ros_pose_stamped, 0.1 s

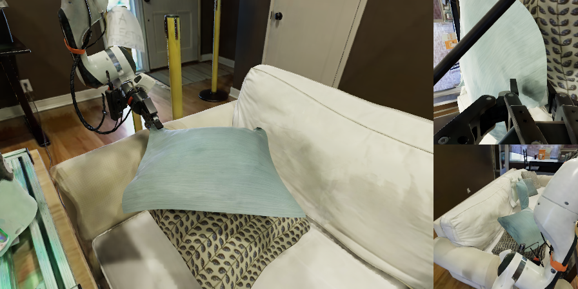R 433 149 430, -1 -95 -32, 11 32 -94, 32. Camera 115 -486 848, 56 61 -56, 76 -65 5
pose: {position: {x: 0.4329, y: 0.1490, z: 0.4301}, orientation: {x: 0.048, y: 0.812, z: -0.580, w: 0.027}}
gripper: {position: 0.0318}

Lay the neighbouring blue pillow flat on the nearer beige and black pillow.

pose: {position: {x: 0.4340, y: 0.1489, z: 0.4308}, orientation: {x: 0.048, y: 0.812, z: -0.581, w: 0.027}}
gripper: {position: 0.0124}
